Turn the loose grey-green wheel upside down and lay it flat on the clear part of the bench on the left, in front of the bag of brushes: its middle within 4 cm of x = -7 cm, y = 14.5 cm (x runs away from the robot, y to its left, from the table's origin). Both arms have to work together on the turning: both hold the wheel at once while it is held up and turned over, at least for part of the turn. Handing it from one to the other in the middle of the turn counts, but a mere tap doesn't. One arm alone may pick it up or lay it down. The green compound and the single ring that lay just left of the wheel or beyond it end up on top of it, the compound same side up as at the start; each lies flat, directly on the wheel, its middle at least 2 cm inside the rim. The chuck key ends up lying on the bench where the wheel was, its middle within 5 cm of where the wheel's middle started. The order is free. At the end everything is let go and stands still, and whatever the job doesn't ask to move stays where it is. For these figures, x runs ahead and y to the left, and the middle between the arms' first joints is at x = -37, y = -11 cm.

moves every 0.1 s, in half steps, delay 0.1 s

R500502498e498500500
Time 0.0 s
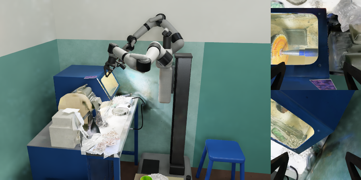C520 R455618747443582507462466586089e547530761 L447621672472596503488499401089e510582601

R501506492502494498500e496500499
R502514486503488496500e492502499
R505522477503482494500e486504500
R508532469505476489500e480504501
R509538459506470487500e476506499
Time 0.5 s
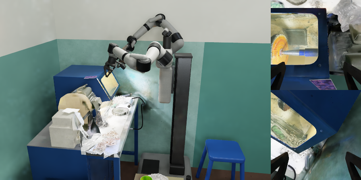C520 R455620746444583505455465582089e546530761 L447621672472596503488499401089e510582601

R512542454508466487500e471506498
R520548451508462485500e469508498
R524552449510460483500e467510498
R525554446512456482500e464512499
R531558446512452480500e461514497
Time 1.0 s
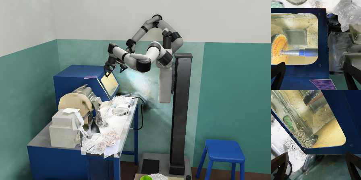C520 R458630736453588495428464560089e540532761 L447621672472596503488499401089e510582601

R538562447511450478500e461516497
R542560448513450478500e459518497
R544560446513448478500e457520497
R546556450516446480500e457522497
R547556454516446480500e457524497
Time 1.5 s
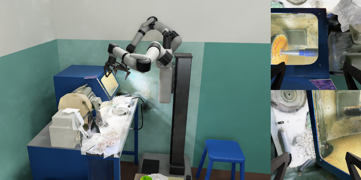C520 R467645724473596490404474513089e529537761 L447621672472596503488499401089e510582601

R547552456516446482500e459524495
R543548458516446484500e459526495
R543544460516448486500e461528497
R537540461515450488500e461530497
R536536463515450490500e463530495
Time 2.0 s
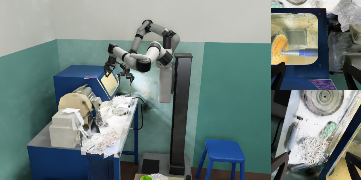C520 R475656716487599495406486469089e521542760 L447621672472596503488499401089e510582601

R530530464515452492500e465530494
R525526462513456494500e467530494
R520522463512458498500e469530494
R518518463512460500500e471530496
R514514464510464501500e473530495
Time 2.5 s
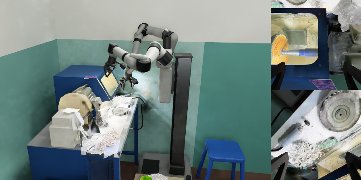C520 R481663708490599505428497430089e513549759 L447621672472596503488499401089e510582601

R509510463508468503500e475528495
R508508465506472503500e479526495
R508504465507474505500e481522494
R504502467505478505500e483520494
R504500471502482504500e485518496
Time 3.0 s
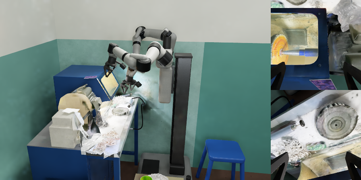C520 R481664701484598509448500415089e508555758 L447621672472596503488499401089e510582601

R501500476502488504500e489514495
R503500479502490502500e491512495
R504498483500494502500e494508497
R503498490e498504500
R503498494
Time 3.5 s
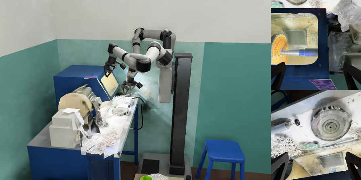C520 R481664698481598510454500411089e506557758 L447621672472596503488499401089e510582601

R501498494
R501498496
R501498494
R501500496
hold
hold
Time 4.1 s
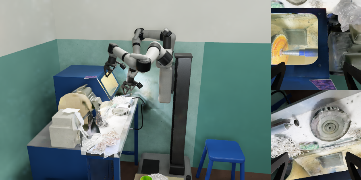C520 R482664698481598510454500411089e506558758 L447621672472596503488499401089e510582601

hold
R496506499500498502482 L504504498504496498464
R490512497501496504482 L507508493505490495464
R480526499503494508490 L514518482513478490478
R470538502505494511500 L521522477521472487500e552446479
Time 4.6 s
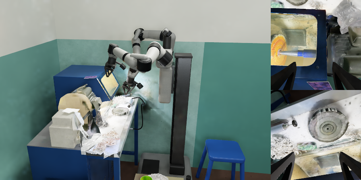C520 R481665696479597509456499410069e505559756 L448623671474596504493502400053e512580600

R464552503508490515500 L526532466526464483500e566428479
R461558497508486519500 L529532458526458481500
R459562495506486519500 L527528458526454481500
R461562495506486519500 L533538459527454478500
R457560495508486519500 L535542461529456478500
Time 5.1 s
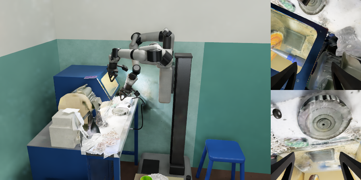C520 R471678695464592512466498406069e499567747 L454629664484597521527525407053e526566597

R459560493508486519500 L531536460527456478500
R463552493506488517500 L531534460527456478500
R471548496506488513500 L529534462528456480500
R478532499503492510500e494542497 L527534460528454480500
R484522500501496508500e495534509 L525534459528454480500
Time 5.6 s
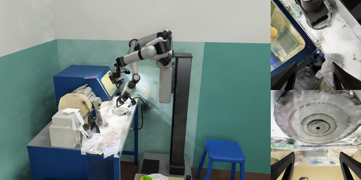C520 R463690693449585512476500403069e495578739 L463638657491590542563538432053e537556599

R493514507 L523532461524458481500
R490506513 L522526469522464483500e520500501
R491502511 L515518478517476490500e516506500
R491500511 L503504490512486496500
R491500511e500508516 L490488503506494503500
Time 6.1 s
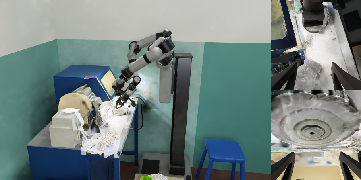C520 R462692692448584511478499402069e495582740 L469647649490584554586535463053e541554600

R493502511e500508516 L498496502
R497504510
hold
hold
hold
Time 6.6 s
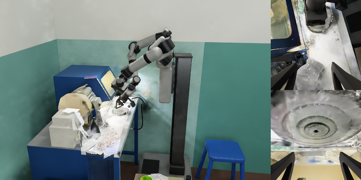C520 R461692693447584512477500403069e495583741 L468646649488583555586536464053e542554600

R495502507500506498521 L502502502504496498500
R492506513499516496521 L504506501507492495500
R483512522497530494512 L512516498514484486500
R482516531497538492500 L518522498522478481500
R478518535497542492500 L524534495527470476500
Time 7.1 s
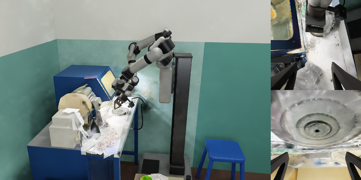C520 R458694696452586518462499407089e495586743 L470647650488577562592533477053e541555600

R478518535497542492500e501538522 L526538497529466472500
R483520528497532494500e502538518 L528538496530464470500
R487522526499524496500 L528538496531464472500
R492522517500512498500 L528540498533464472500
R493518507 L526538501533466472500
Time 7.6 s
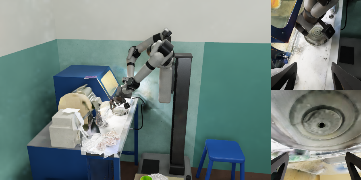C520 R454698702461588528442500419089e495593746 L476654649484564575599513510053e540558599

R504512498498502498500 L526538499531466472500
R511508491498500496500 L528538500531466472500
R524504483491496489500 L528540500533464472500
R533502478485494480500 L528540500533466472500
R540502481485488478500 L530540500533468472500
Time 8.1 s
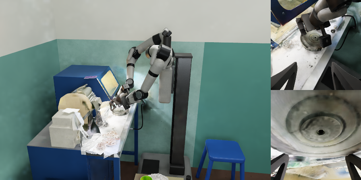C520 R456701701466591524442500419089e495594747 L481663648471547583589483541053e537565597

R542502483487482479500 L531538502533468472500
R544502480492480487500 L532540510535468471500
R546500478495482493500 L533542518537470471500
R548498478498488496500 L534546530541474471500
R549500486500492498500 L535548538541476473500
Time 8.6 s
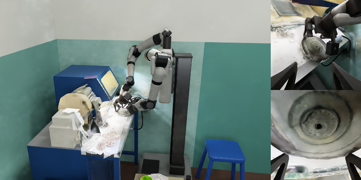C520 R466701696475596513452499412089e496592751 L487672649455531584566448554053e534576595

R530492494 L536550544543476472500
R516484498 L536552548545476472500
R500452486500500498500 L536552548543476474500
R495428474 L534550548543476474500
R490408453496500497500 L534548546543476474500
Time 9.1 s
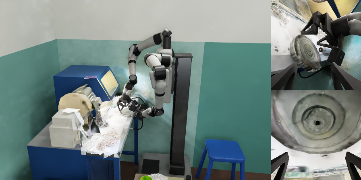C520 R470693692476596512454500411089e496587751 L495685660440512579536415540053e533597595

R497406442495498493500 L534550546545476472500
R500426454497498492500 L534550548545476472500
R498444466 L534550548543476474500
R504474485 L530544543539478477500
R507492493 L527538537536480479500
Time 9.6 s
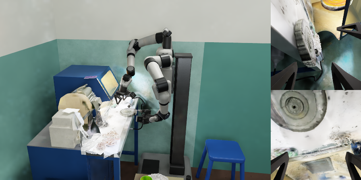C520 R468678683479597509454499411089e496579750 L501696668427502568511402515053e537614597

R506498497 L517524526525486487500
R504498498 L512516519517490492500
R504498498 L505506509510496497500
R504498498 L502502504
R504498498
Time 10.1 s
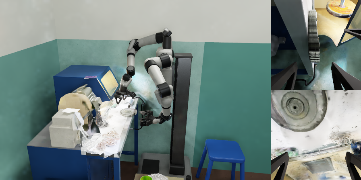C520 R469677683480597510454499411089e496579750 L504701673421500561500400500053e541623600

R504498498
hold
hold
hold
hold
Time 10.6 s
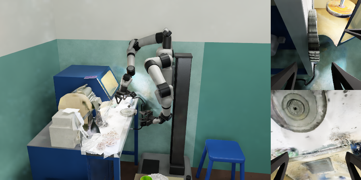C520 R469677682480598509455499411089e496579750 L504701673421499561501400499053e541624601

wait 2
L491500511500498500492
L485502522500496500491
L472502536498494500495
L465504543498494500500
L461500539
L462496533e509520509
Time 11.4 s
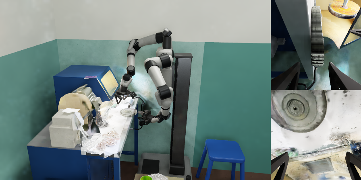C520 R469677682480598509455499411089e496579750 L501702679419500558499400499044e542627603

L466496518e510512503
L480500515
L506506513499502494460
L503502508500500498460
L504500503500500498470
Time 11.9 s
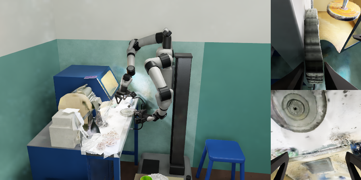C520 R469677682480598509455499411089e496579750 L493701683418498557502400499023e542630604

L502500504500500498483
L502500502498502500484
L502500502498502500484
hold
hold
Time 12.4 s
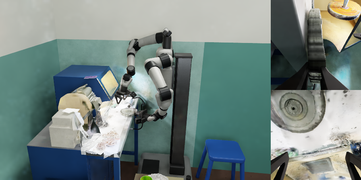C520 R469677682480598509455499411089e496578750 L494701683418499558501400499017e542630604

hold
hold
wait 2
R500490500500504498461 L500496498
R502482498498508496461 L500490498
R501462492495518495474 L495478495
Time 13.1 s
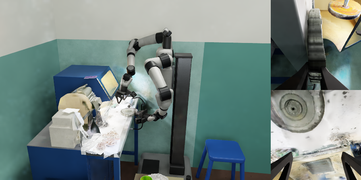C520 R470675681482598509454499411056e496578750 L495701684419499558500400499017e542629603

R500450498495526495494 L489470491
R497434494495530493500 L479462480497500504490
R501428494495534491500 L474460473495504505490
R499434492492534487500 L475460463487510512490
R501446490490530485500 L474462455482516516490e483442474
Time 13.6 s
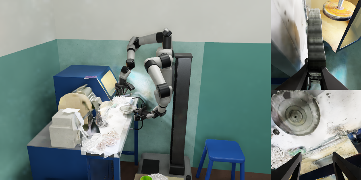C520 R470660678490599507434499425048e496574752 L492693680420499560503400502017e540622600

R499468490490528481500 L482464452478524521490
R500482486489526479500 L484468450475528525490
R500496486489524475500 L489470447473528528490
R494498485487522475500 L487466447473530528490
R496500482487522475500 L485466445472530530490
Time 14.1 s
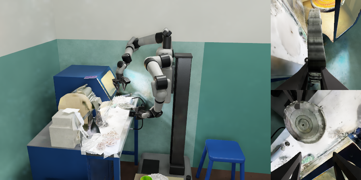C520 R470652673510599496419505442048e495577754 L489685669437499578526405520017e535606595

R497500480487522473500 L481464448472530530490
R495500480487522473500 L485464447474530530490
R497500478487522475500 L485464447474530530490
R499500478489522475500 L483464446472530530490
R499500478487520473500 L485464447474530530490
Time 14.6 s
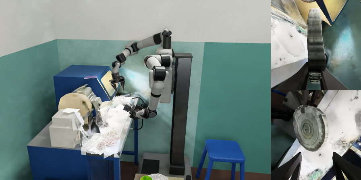C520 R469650669527595482412516455048e494585754 L488679658457506590551419530017e532593593

R497498476487520473500 L485464447474530530490
R497500478487522473500 L485464447474530530490
R499500478487522475500 L485464447474530530490
R499498478487522475500 L485464445472530530490
R495500480489520477500 L486468453475526525490
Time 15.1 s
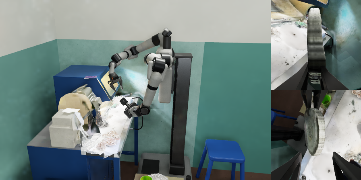C520 R469649663542584465410531468048e493592753 L486672645479521596576442529017e530581594

R496502482490516481500 L487470459479524523490
R498504486492512487500 L491478473486518516490
R497504490495508491500 L494484481491512511490
R496504497499506496500 L495488491497506506490
R498504498 L496492497
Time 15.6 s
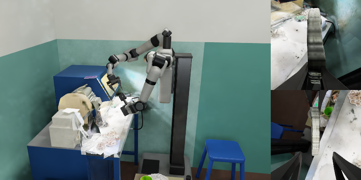C520 R468648660547576455412540474048e493598752 L485668638489532594587456525017e530575594

R500504498 L494492499
L496492499
L496494499
L496494499
R498504502 L496494499
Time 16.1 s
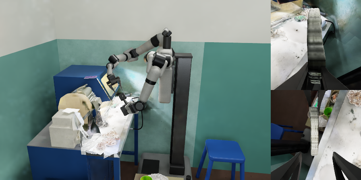C520 R468648660547576455412540475048e493598752 L484668638490532594587457524017e530575594

L498496500
hold
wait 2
R507512495
R513522490
R524538483
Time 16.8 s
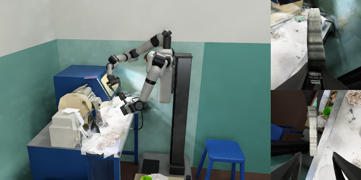C520 R468649659546576454411540476048e493599751 L484667638490532594587458524017e530575595

R533550478
R535548477
R529538478
R516526486
R513520488
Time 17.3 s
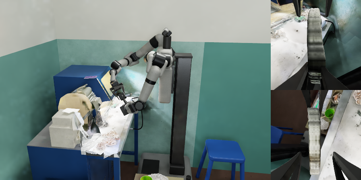C520 R475658654548575454412541476048e494605749 L484667638490532594587458524017e530575595

R505512495500498500460
R504508499500498500460
R500504502500498500465
R498504502500500502484
R498504502500500502484
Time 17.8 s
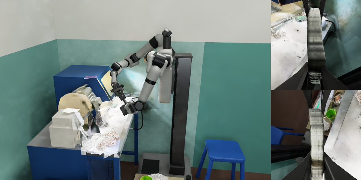C520 R476660653549574454413542475017e494607749 L484667637489532594587458524017e530575594

R498504502502500502484
R502502502500502512490 L500500500499504510490
R504502503499506520490 L500502500498506518490
R511502507498512534490 L500504502498512531490
R516504512497516541490 L499504506497514541490
R518506512498516545490 L499504508498516545490
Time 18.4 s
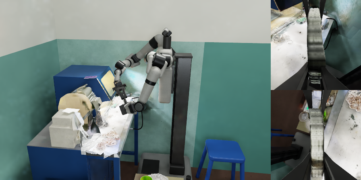C520 R477659652531580449405524479017e496610752 L483667636489533594595475520017e530577594

R518506512497516543490 L501504508498516545490
R516506512498514534490 L501504508498512534490
R513508510499510524490 L503502510499510526490
R507506507500506512490 L501502508500506514529
R501506508 L501500508502502504529
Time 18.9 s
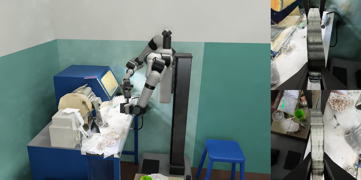C520 R481659653500583445401494489017e501618758 L483667636489534594599505510018e529582593

R501504506 L501500506502500500524
L501502504502500500505
L499502504
L499502504
hold
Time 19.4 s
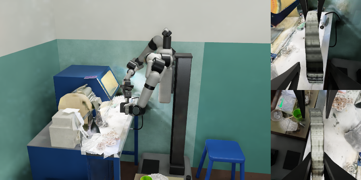C520 R481660653499584445401493491017e502618759 L483667637491533594599506508043e529583593

L501504490
L501502480
L505504463
L506504449
R500498500499486508490 L504506455
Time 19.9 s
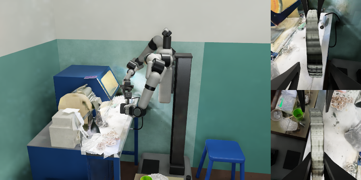C520 R481660654499584445401493491017e502617759 L483667632490532594599506508043e529584593

R500498500500474516490 L504504471
R498498502502448534490 L502504488
R494498503500428550490 L501502496
R491502511503420556490
R485502512505422556490
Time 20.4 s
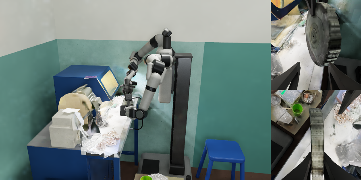C520 R483660652500582443419467452017e500604763 L484668627490532594599506508043e529586593

R487500510505420556490
R491500507503418556490
R491502507503420556490
R491502505503420556490
R494500501501418554490
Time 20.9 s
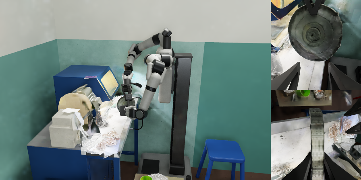C520 R481661655500583444492445417017e499589763 L484668627490532594599506508043e529586593

R499496496501416554490
R498498498501418554490e488452455
R499498496503418556490e492454455
R498496496503418556490
R498496496501416554490
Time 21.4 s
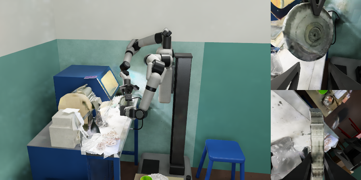C520 R481660654500583444579466449017e496578754 L484668627490532594599506508043e529586593

R498500500503418554490
R498502500503420554490
R499498496501436542490
R497496494500454532490
R494496497500478518490
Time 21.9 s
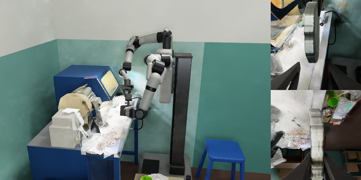C520 R481660654501584445600501503017e496573748 L484668627490532594599506508043e529586593

R496498499501494506490e502486488
R496498499
R496498499
R496498497
R496498497
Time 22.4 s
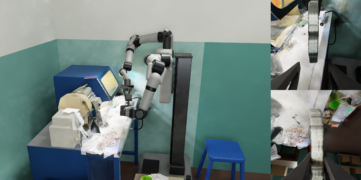C520 R480660654500584445599506510017e497570746 L484668627490532594599506508043e529586593

R498498496
hold
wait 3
L499506510
L499510520
L492520535
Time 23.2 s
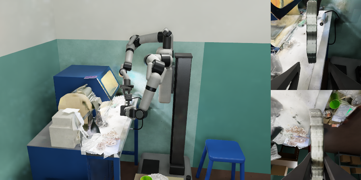C520 R480660654500584445599506510017e497570746 L484668628490533594599507508043e529586593

L490524548
L489520544
L490512532
Re503490494 L488504516498498502460
Re503490494 L489500507498498502460
